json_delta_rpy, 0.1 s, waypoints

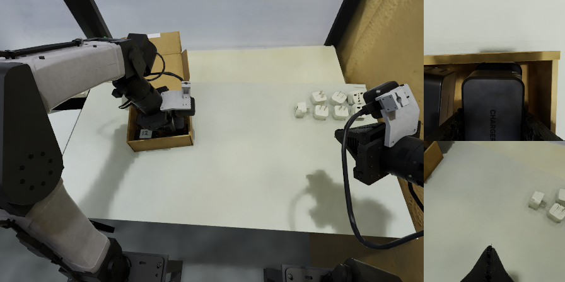R 249 -199 209, 66 42 -62, 51 -86 -3, 0. L 355 156 61, 5 -29 -96, -99 -13 -1, 42. Camera 38 -1 567, 47 8 -88, 7 -100 -5

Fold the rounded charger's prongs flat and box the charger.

{"right": {"position": {"x": -4.1, "y": -7.6, "z": 9.3}, "rotation": {"roll": -1.6, "pitch": 0.0, "yaw": -2.8}}, "left": {"position": {"x": -3.6, "y": 8.9, "z": -2.7}, "rotation": {"roll": 3.9, "pitch": 1.8, "yaw": 0.5}, "grip": 0.53}}
